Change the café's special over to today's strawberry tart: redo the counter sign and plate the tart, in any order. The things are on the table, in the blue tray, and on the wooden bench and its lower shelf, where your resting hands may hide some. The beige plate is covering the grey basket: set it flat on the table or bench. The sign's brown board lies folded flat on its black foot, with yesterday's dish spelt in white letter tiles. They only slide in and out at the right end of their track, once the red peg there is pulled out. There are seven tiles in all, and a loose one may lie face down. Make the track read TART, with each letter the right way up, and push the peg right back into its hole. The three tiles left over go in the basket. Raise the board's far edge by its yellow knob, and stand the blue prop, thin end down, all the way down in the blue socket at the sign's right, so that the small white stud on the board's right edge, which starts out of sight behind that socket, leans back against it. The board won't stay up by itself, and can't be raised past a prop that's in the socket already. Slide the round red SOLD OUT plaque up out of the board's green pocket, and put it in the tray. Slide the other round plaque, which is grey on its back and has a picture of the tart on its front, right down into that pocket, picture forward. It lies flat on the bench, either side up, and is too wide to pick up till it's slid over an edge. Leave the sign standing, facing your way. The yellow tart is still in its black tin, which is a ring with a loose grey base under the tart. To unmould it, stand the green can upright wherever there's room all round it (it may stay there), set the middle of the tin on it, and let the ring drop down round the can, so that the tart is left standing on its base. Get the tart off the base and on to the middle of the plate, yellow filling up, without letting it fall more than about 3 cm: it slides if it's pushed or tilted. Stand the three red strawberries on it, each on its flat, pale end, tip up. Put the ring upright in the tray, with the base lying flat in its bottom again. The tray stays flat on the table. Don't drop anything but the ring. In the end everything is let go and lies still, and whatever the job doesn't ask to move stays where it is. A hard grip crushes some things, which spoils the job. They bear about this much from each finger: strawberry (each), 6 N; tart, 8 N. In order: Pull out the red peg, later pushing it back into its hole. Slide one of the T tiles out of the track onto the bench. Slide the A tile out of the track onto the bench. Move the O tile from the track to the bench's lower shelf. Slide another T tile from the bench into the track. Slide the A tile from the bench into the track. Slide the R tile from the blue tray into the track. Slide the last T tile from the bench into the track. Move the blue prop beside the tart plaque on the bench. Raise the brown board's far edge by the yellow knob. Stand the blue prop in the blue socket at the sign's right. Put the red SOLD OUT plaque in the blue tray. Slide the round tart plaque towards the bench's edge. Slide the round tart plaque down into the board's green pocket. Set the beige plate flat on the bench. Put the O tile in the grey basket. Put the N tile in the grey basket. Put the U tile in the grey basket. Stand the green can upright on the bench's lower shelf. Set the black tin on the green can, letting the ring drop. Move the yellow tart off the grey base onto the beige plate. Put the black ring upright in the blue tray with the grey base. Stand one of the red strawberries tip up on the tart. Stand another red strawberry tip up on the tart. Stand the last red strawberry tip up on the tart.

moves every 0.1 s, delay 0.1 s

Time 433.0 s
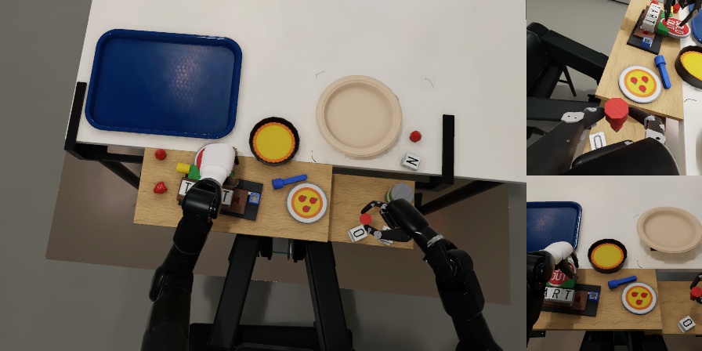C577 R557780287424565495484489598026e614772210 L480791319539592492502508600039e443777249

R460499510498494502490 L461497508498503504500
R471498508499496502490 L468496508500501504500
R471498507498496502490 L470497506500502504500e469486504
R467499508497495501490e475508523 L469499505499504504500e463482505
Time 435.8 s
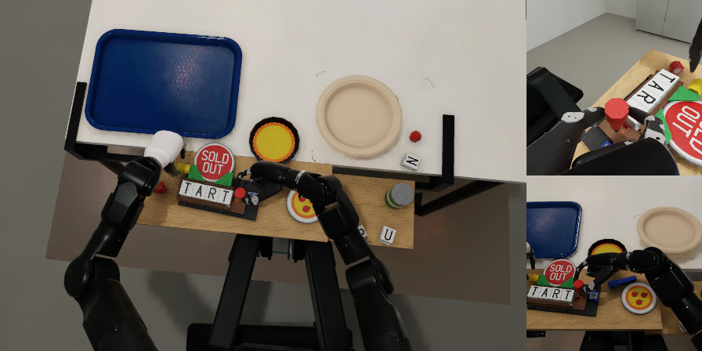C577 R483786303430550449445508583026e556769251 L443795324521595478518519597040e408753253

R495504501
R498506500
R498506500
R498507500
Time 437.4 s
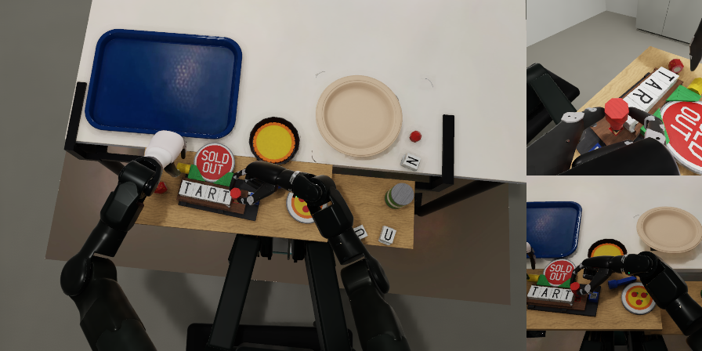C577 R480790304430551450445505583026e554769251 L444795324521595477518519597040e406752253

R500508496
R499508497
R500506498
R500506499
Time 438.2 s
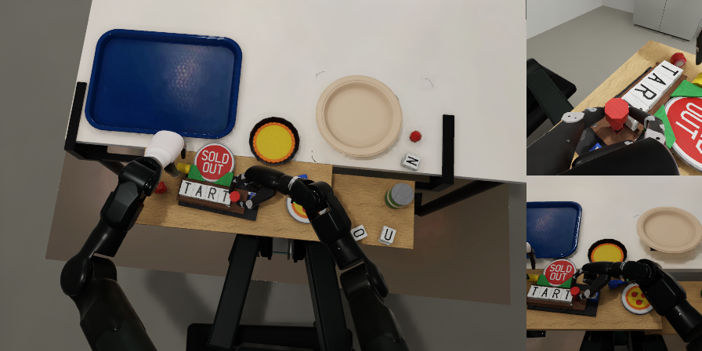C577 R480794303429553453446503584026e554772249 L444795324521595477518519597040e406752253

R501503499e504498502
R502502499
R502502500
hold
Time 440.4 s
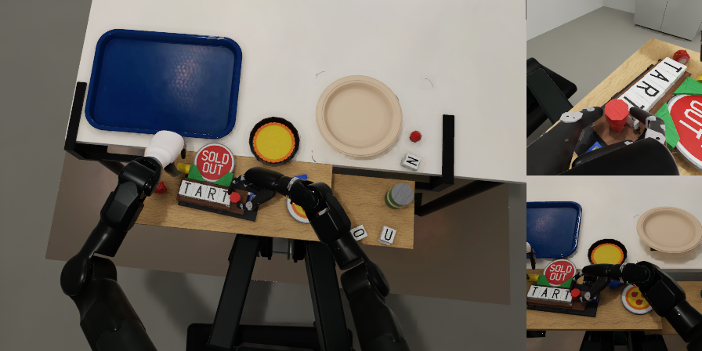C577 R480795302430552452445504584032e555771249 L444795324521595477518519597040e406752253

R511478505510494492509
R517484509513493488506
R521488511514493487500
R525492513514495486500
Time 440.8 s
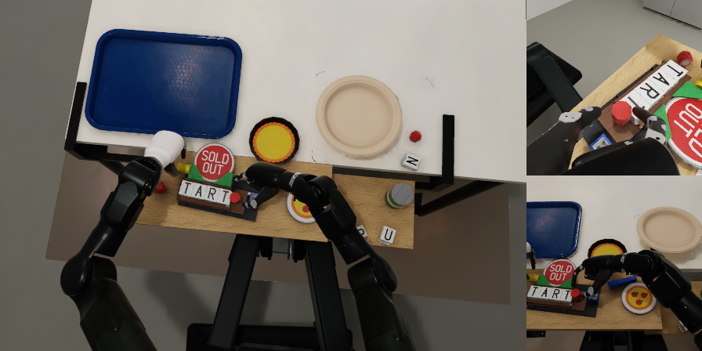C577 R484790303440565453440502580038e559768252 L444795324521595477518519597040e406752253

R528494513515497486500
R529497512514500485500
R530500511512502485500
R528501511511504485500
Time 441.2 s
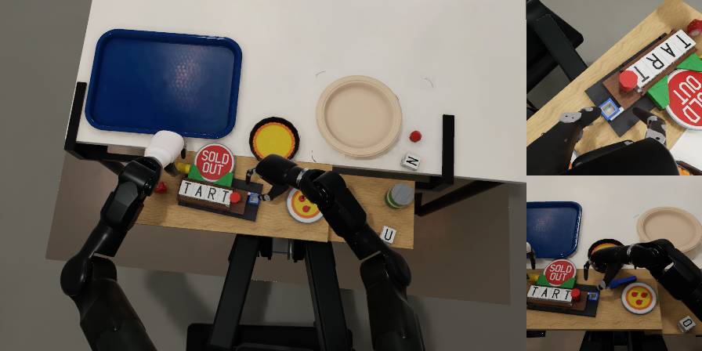C577 R494789307456583466437499578038e566764255 L444795324521595477518519597040e406752253

R527501510511506485500
R525502509509509486500
R523503508508510487500
R514502505505506492500
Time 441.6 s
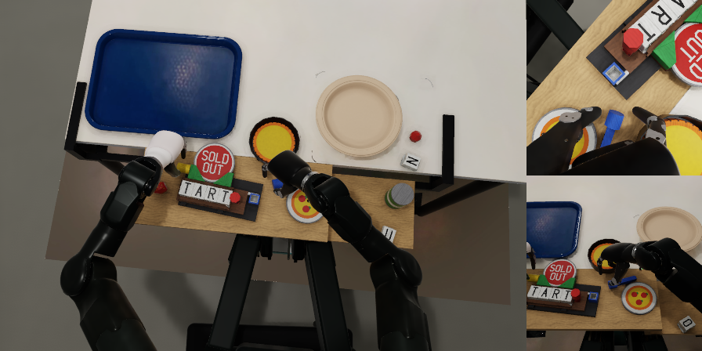C577 R504791312472594482446500584038e570763255 L444795324521595477518519597040e406752253

R512502504503506493500e494508495
R514504505503510492500e490511493
R507504501502509495500
R502505499502507495500
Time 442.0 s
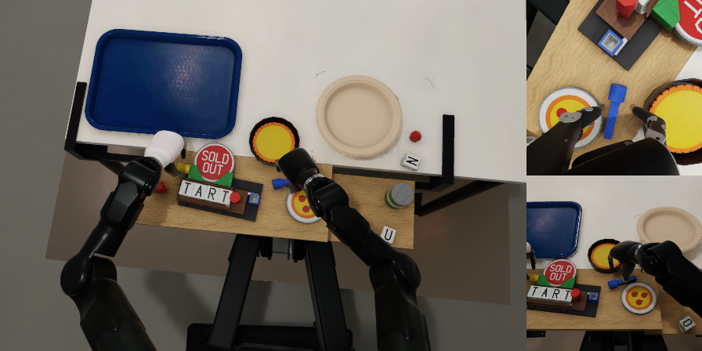C577 R511792315483598491456501590038e570765254 L444795324521595477518519597040e406752253

R504505501501508495500
R503504501501507496500e482512492
R502503501501507496500e478514490
R495506497499506498500
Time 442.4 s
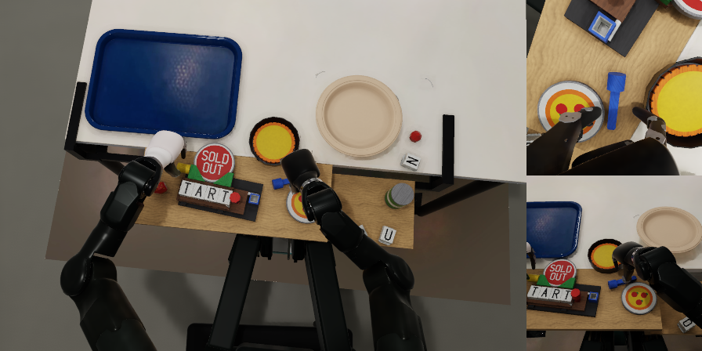C577 R514794316491600496468500595038e566768252 L444795324521595477518519597040e406752253

R494507497500506498500
R496505499500506497500
R496503498499503499500e485507493
R496500498e489506495
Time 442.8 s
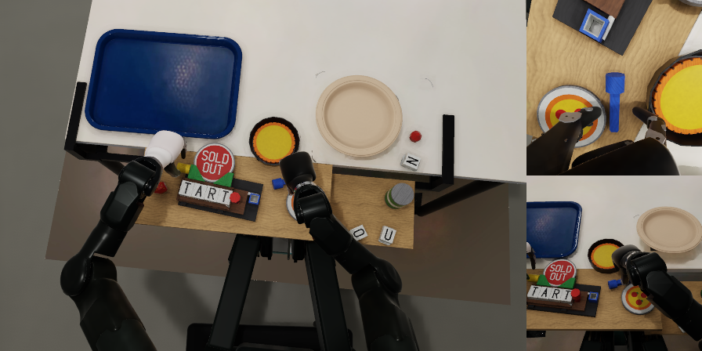C577 R514797316495600497474501596038e561770250 L444795324521595477518519597040e406752253

R497500498
hold
R499498500
R500498500
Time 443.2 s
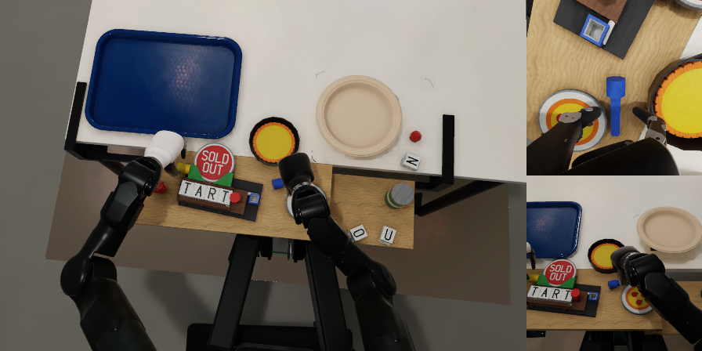C577 R513797316494600497474502597038e558772249 L444795324521595477518519597040e406752253

hold
hold
hold
R491502498 L499509498500501499500
R482505495 L498518497500503499500
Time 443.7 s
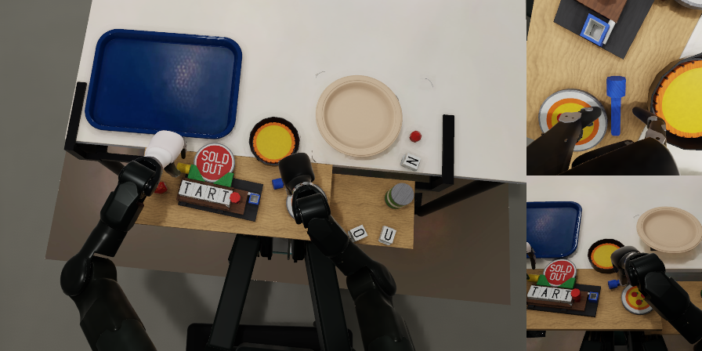C577 R512797316494600497474502597038e557772248 L444794325522595479519517597040e406752253

R484504495e479507491 L498516496
R490509496e480511487 L498517495
R494515496 L500515498
R496518495 L500516498
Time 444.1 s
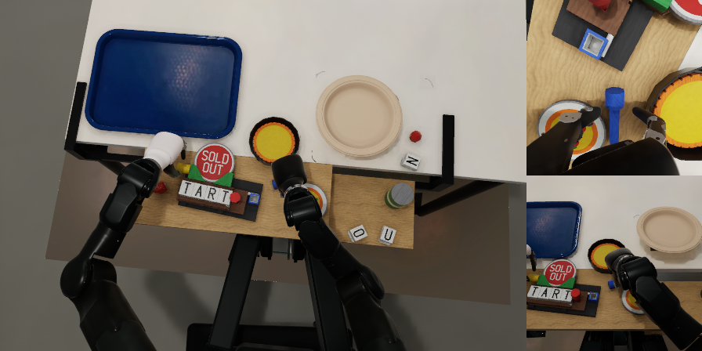C577 R508800314494600496474502597038e551774246 L443799325522595479520517597040e406753252

R498512498 L502514497
R499509499e487507489 L502508498
R499508500e485507488 L502504499
R496510497 L501502501
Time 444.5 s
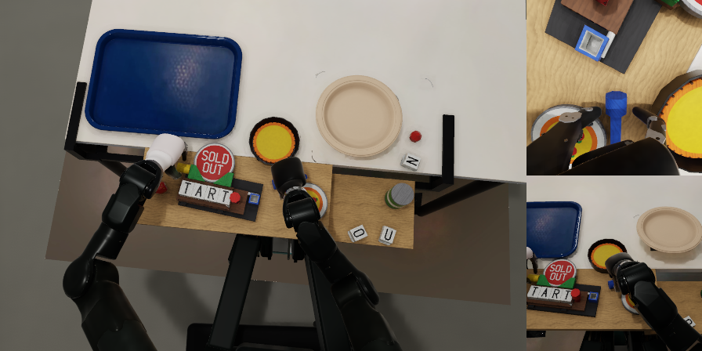C577 R509803314495600497474502597038e549776243 L443801324522595478520518596040e407754252

R497510498 L501502501
R500506500 L502502501
R499502502 L502502500500501500468
R499499504e492500498 L502501500500501500468
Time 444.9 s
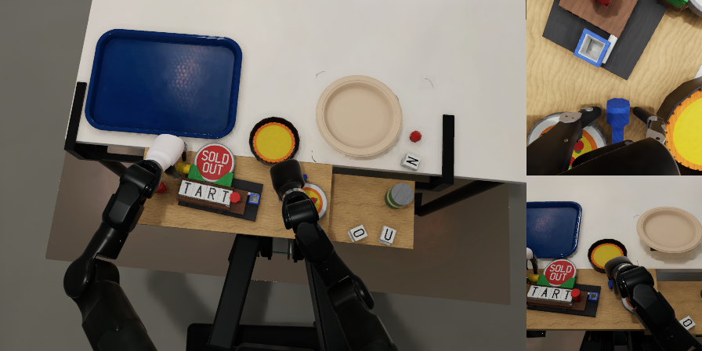C577 R508806314494600496474503597038e547777241 L443802324522595478520518596028e407754252

R499499504501500500471e492500498 L501501500500500500487
R497499501501500501471 L501501500500500500493
R498500500501500501488 L501501500500500500493
R500500501501500501492 L501501500500500500493
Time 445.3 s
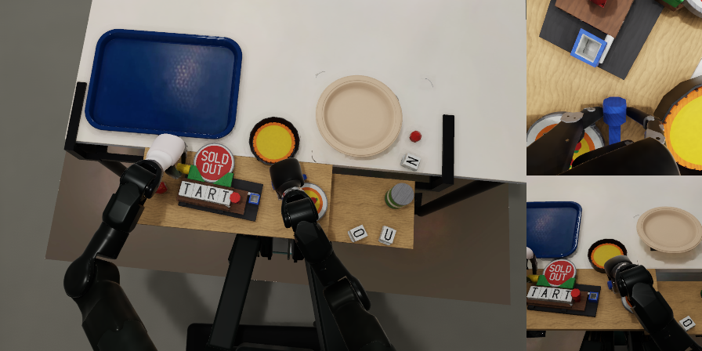C577 R508806314494600496474502597024e545777241 L443802325522595478520518596023e407754252

R500500501500500500492
R500500500500500500492
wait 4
R500488500
R501477500
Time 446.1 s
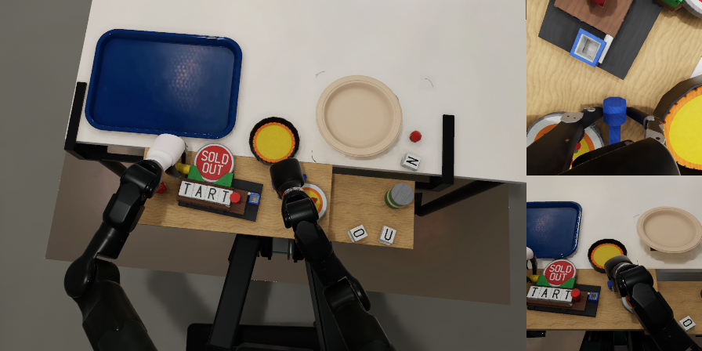C577 R508805314494600496474503597024e545777241 L443802325521595478520518596023e407754252

R501469502
R501464504
R501476504
R501488504
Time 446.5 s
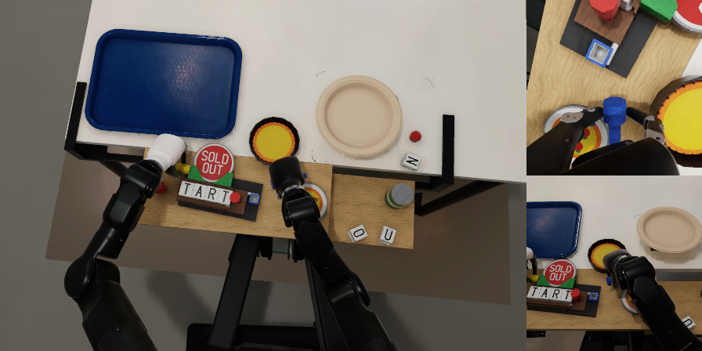C577 R507796313493600495473503596024e545775243 L443802325521595478520518596023e407754252

R502497502
R503500500
R503500500
R502500501
hold
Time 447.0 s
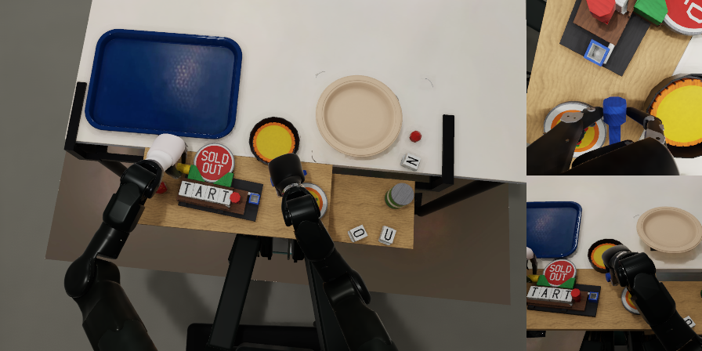C577 R507794314493600497473502596024e545774244 L443802325521595478520518596023e407754252

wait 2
R500499500e500500500
R497497501502499501490e501500500
R493494503503497503490e502499501
R488490505505495504490e504498503
R483486505507493506490e505497504
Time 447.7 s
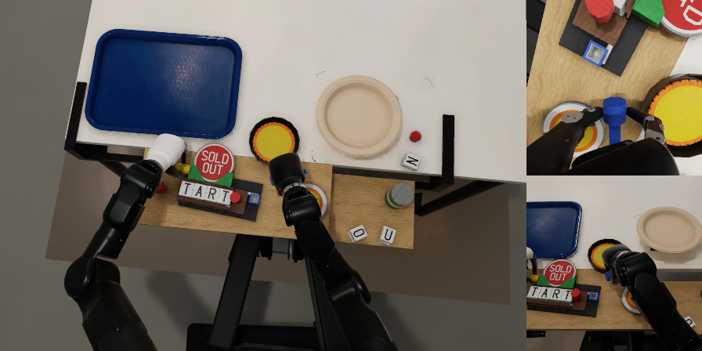C577 R506793315491600498472499596024e545774245 L443802325521595478520518596023e407754252

R479481506509491507490e506497505
R477477506509490508490e507496506
R474474504510489509490e508495507
R471470502511487511490e510494508
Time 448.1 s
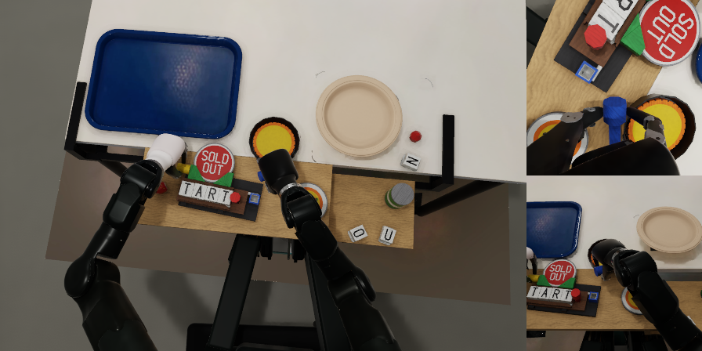C577 R496785317478597508461484590024e548773246 L443802325521595478520518596023e407754252

R469467499511486512490e511494508
R469465496512486513490e512493509
R468462491511486514490e513492509
R469461486510485515490e513492509
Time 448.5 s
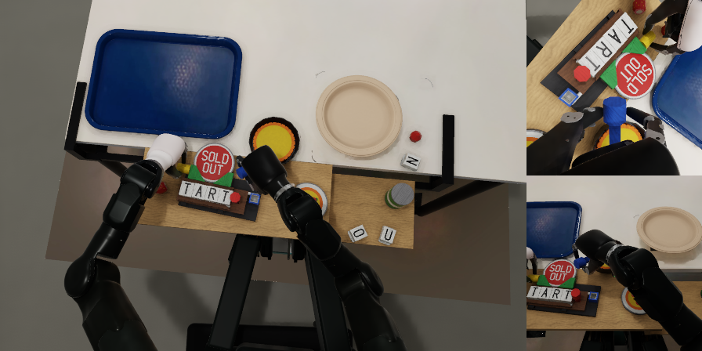C577 R483772315457589514450463578024e552770249 L443802325521595478520518596023e407754252

R470459483510485516490e514491510
R472459478508485517490e515490510
R475459474506485518490e515489510
R479458472505486519490e515489510
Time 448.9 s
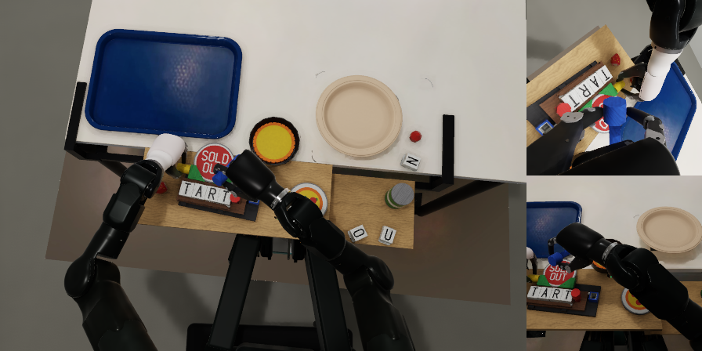C577 R472758307435576512448445565024e557768252 L443802325522595478520518596023e407754252

R483459471503487519490e516488510
R488460470501487519490e516487510
R492462471498488519490e516486509
R497464473496490518490e516486509
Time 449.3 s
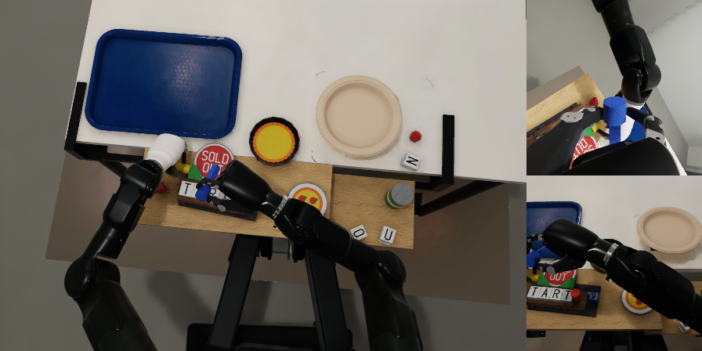C577 R466742296415553499455430556024e563764256 L443802325522595478520518596023e407754252

R500467476494492517490e516486509
R504469480491493517490e516485508
R507473485489495516490e516485508
R510476491488497515490e516484507
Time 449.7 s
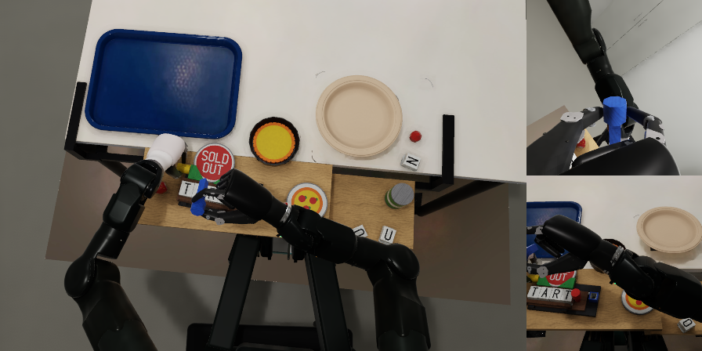C577 R466728287405529484468428561024e569759258 L443802325521595478520518596023e407754252

R511481495487498513490e516484507
R512485500485500511490e515484506
R514490505484502510490e515484505
R514495508483504508490e515484505
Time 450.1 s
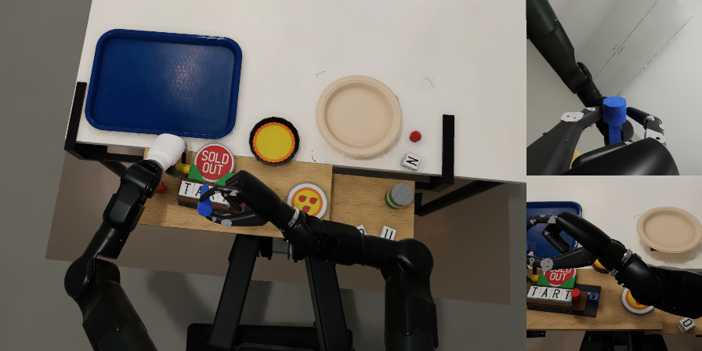C577 R470721286402506480480438576024e575753261 L443802325521595478520518596023e407754252

R515501512483506506490e514485504
R515505514483507504490e513485504
R516509515483508503490e513486503
R516512516484508501490e512486503
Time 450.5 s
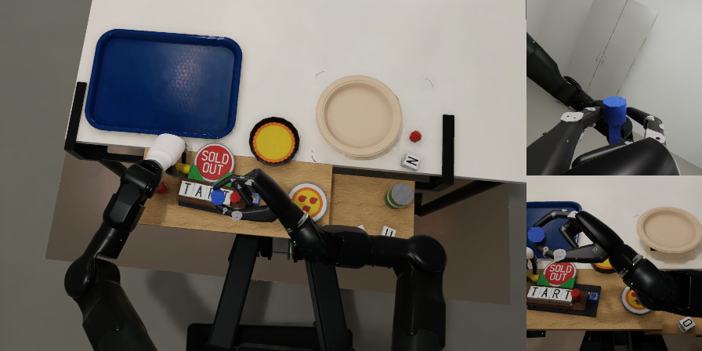C577 R476722292401493489493459591024e580748262 L443802325522595478520518596023e407754252

R516515515485509500490e511486502
R517516515486509499490e510487502
R516517513487509499490e509488502
R517517513488509498490e509489501
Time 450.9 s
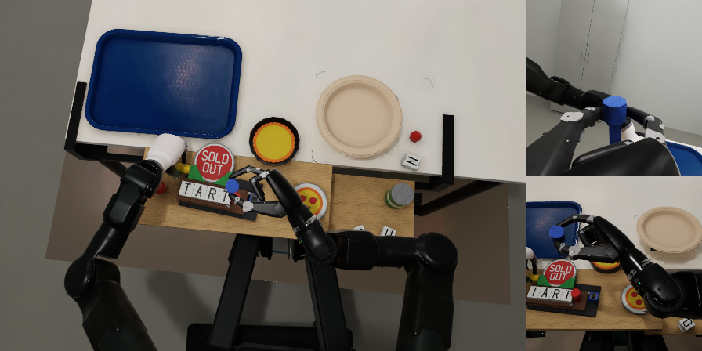C577 R483729298400492503505480598024e584743263 L443802325521595478520518596023e407754252

R515517510489508497490e508490501
R515515509491507497490e507492501
R513513507493506498490e506493500
R511511505494505498490e504494500
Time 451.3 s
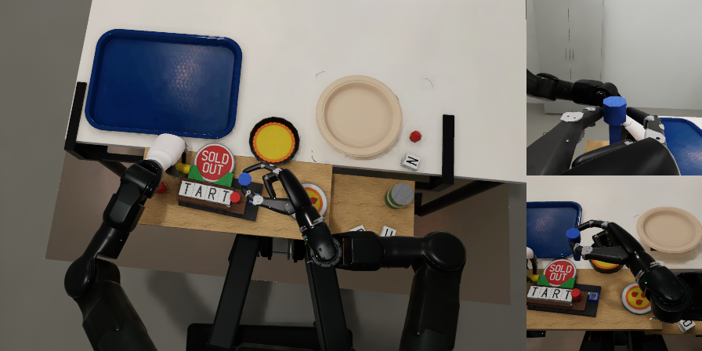C577 R489736302401497515515495599024e586740263 L443802325521595478520518596023e407754252

R508508503495504498490e503495501
R505504502498503499490e501497501
R502501501e500498501
hold
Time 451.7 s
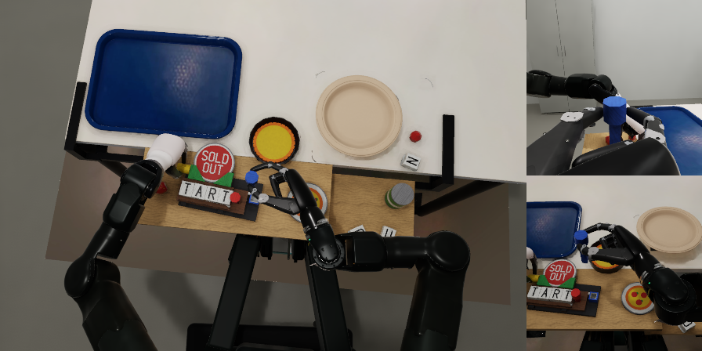C577 R491739304402500519519499598024e588739263 L443802325521595478520518596023e407754252

hold
hold
hold
L500497499504500499490
L499494498508500499490
